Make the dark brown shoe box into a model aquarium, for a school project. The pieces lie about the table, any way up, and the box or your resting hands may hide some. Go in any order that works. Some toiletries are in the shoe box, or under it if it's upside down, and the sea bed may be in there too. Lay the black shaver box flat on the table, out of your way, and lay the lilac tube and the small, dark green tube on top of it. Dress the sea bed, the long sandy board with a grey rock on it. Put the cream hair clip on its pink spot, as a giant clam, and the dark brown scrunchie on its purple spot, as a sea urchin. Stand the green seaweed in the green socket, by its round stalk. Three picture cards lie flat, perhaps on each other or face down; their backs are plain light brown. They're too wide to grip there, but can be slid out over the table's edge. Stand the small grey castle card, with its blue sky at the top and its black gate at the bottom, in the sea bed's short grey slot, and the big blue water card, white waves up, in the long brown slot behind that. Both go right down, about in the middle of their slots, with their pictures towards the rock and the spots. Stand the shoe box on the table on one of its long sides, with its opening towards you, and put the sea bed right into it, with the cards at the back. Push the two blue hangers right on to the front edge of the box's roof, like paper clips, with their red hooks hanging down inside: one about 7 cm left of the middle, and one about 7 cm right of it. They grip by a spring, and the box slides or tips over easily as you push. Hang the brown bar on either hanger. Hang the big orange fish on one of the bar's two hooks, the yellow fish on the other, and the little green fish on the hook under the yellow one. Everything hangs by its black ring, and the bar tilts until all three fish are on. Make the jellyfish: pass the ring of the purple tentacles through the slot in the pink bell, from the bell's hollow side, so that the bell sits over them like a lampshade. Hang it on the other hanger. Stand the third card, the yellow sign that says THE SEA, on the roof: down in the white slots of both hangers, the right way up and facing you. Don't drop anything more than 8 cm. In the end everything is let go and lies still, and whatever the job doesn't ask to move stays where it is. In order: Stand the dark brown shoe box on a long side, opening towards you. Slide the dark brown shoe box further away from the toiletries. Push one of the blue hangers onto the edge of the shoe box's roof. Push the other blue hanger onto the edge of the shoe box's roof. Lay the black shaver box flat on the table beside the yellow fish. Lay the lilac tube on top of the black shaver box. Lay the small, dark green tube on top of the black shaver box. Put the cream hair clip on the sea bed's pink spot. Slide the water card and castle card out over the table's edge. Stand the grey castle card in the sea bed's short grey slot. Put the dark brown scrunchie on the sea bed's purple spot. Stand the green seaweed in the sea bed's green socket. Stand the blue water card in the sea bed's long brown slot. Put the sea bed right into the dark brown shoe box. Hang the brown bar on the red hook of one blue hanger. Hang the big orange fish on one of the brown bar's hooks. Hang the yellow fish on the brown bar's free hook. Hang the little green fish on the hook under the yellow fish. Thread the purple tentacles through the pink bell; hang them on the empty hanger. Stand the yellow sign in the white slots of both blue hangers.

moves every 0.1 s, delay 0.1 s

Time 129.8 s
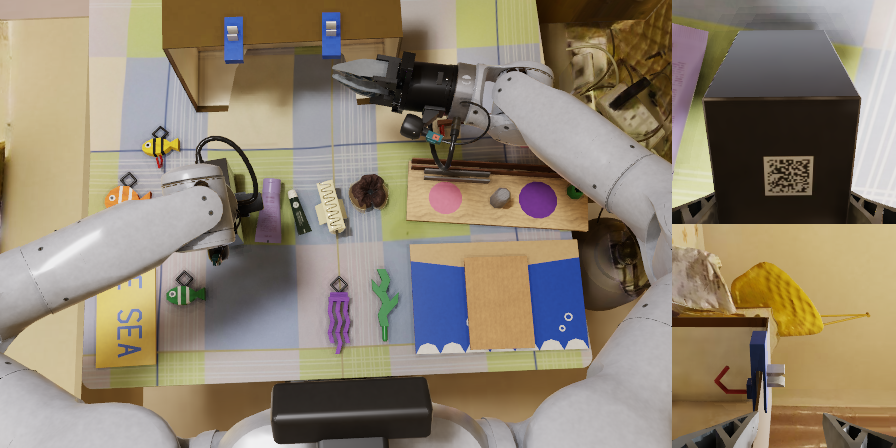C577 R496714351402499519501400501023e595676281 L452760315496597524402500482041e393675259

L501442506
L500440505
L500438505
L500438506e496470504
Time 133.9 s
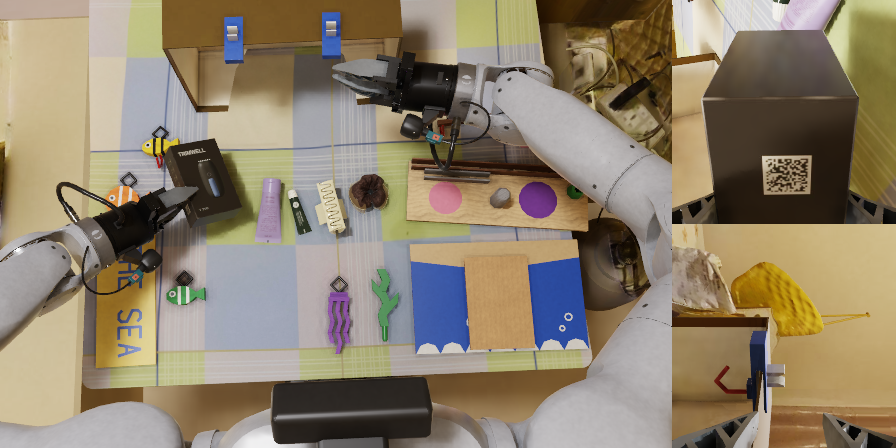C577 R496714351402499519501400501023e595676281 L440758321569545557457589482041e383668235

L492501492e499499497
L495501495e500500498
L498500498e500500499
hold
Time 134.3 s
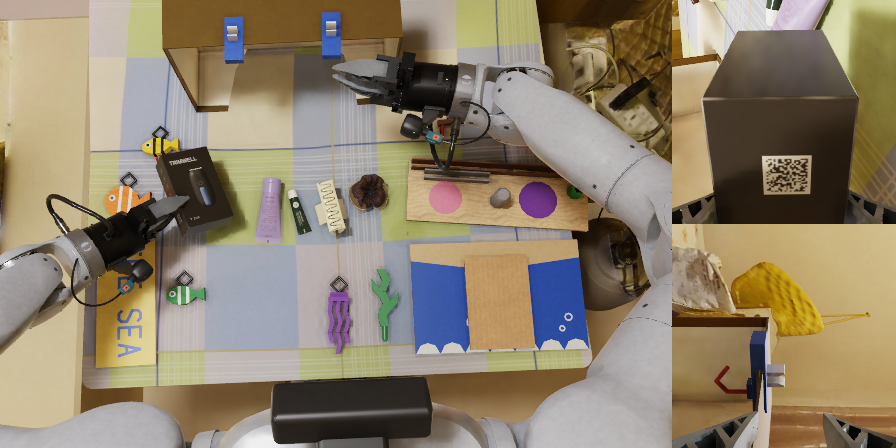C577 R496714351402499519501400501023e595676281 L438759318569543558459589483041e383668233

hold
hold
hold
hold
hold
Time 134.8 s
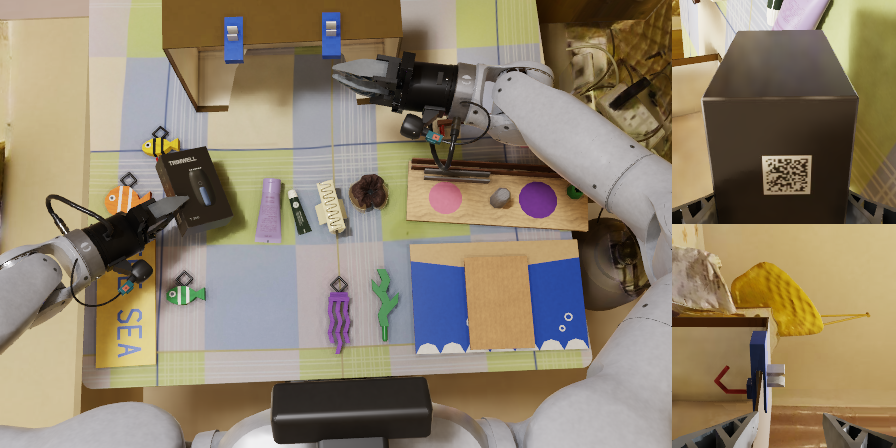C577 R496714351402499519501400501023e595676281 L438758318570543558459590483041e383668234

L500512500
L500525500
L501526498
L501518499
L500511500
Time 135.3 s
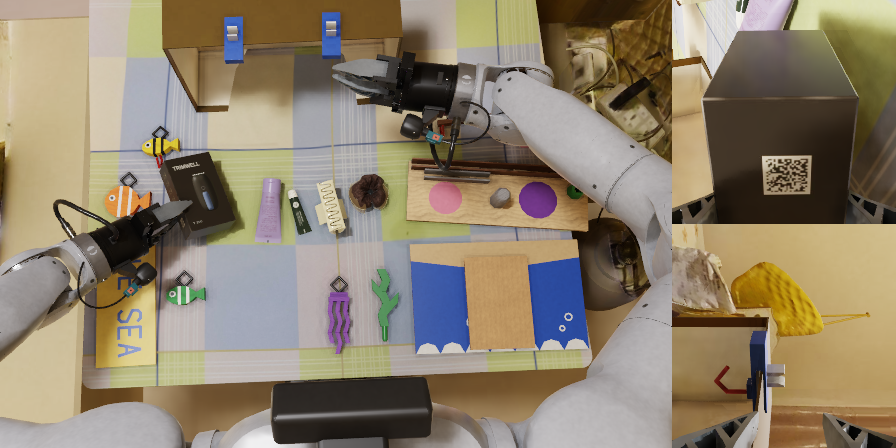C577 R496714351402499519501400501023e595676281 L438766318570543557459590483041e385673236

L500507500
L501504499500500499536
L501502499500500499536
L500502499500500500530
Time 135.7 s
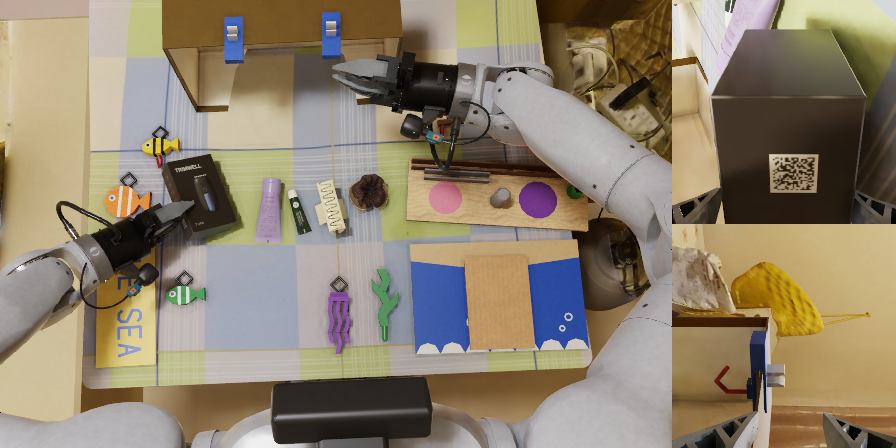C577 R496714351402499519501400501023e595676281 L438768318570542558460590483056e385675237

L500501499500500500510
hold
hold
L500502499
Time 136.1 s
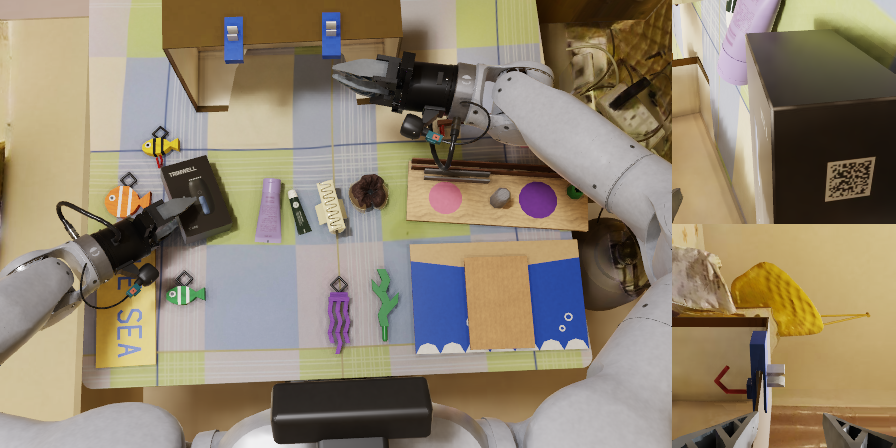C577 R496714351402499519501400501023e595676281 L438768318570542558460590483076e385675237

L491502496
L483501493
L479494492
L481486492
L486467494
